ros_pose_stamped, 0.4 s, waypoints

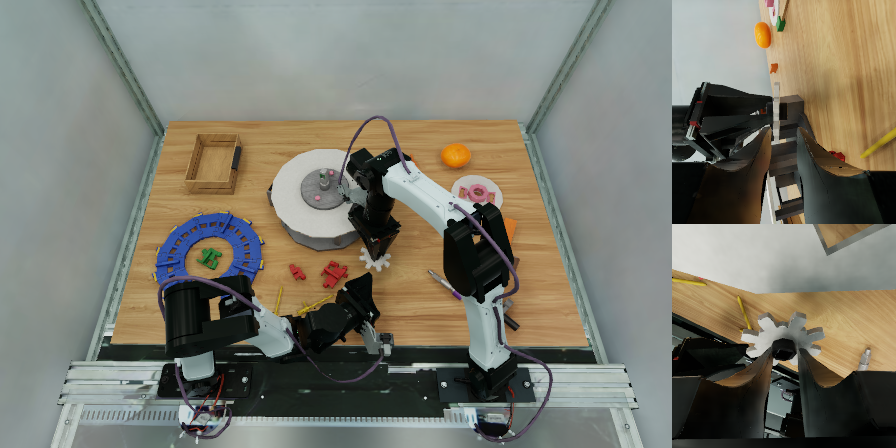R 274 -76 90, -19 15 -97, 55 -81 -23, 23. L 205 -54 82, 64 -73 -25, -20 16 -97, 23. Camera -142 -3 941, 50 2 -86, 2 -100 -2
right_pose: {position: {x: 0.2737, y: -0.0758, z: 0.0903}, orientation: {x: -0.948, y: -0.296, z: 0.068, w: 0.098}}
right_gripper: {position: 0.0228}
left_pose: {position: {x: 0.2050, y: -0.0545, z: 0.0816}, orientation: {x: -0.295, y: 0.735, z: -0.577, w: 0.200}}
left_gripper: {position: 0.0234}

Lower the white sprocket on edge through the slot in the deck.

right_pose: {position: {x: 0.2739, y: -0.0760, z: 0.0904}, orientation: {x: -0.948, y: -0.295, z: 0.068, w: 0.098}}
right_gripper: {position: 0.0000}
left_pose: {position: {x: 0.2088, y: -0.0574, z: 0.0855}, orientation: {x: -0.295, y: 0.729, z: -0.581, w: 0.208}}
left_gripper: {position: 0.0233}
